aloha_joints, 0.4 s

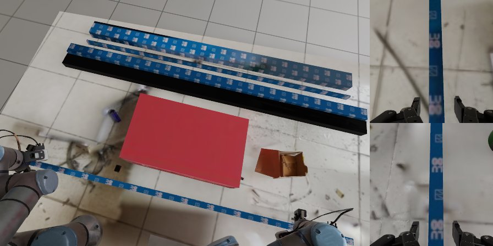R joints 40 -107 151 -145 -98 -144, 269 -492 69, 1 -22 -97, -100 -6 1, 53. L joints 115 -102 146 -140 -77 113, 206 627 70, -1 23 -97, 100 5 0, 53. Camera 277 -36 938, 32 9 -94, 28 -96 0
[2.013, -1.772, 2.550, -2.443, -1.350, 1.978, 0.60, 0.700, -1.861, 2.635, -2.528, -1.714, -2.506, 0.60]

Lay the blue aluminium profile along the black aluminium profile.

[2.015, -1.714, 2.581, -2.531, -1.351, 1.979, 0.60, 0.700, -1.800, 2.664, -2.619, -1.714, -2.507, 0.60]
